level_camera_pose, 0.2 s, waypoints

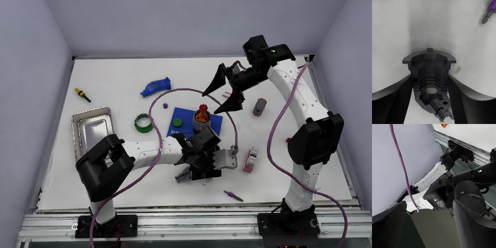R 84 676 467, -85 50 -16, 52 75 -41, 70. L 72 933 340, 48 87 3, 1 3 -100, 51. Camera 969, 0 87 50, 100 -1 0
R521669367415550484552575459070 L518733335548587503501503400051

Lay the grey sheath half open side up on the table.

R521669367415550484552575460071 L518733335548587503501503400065
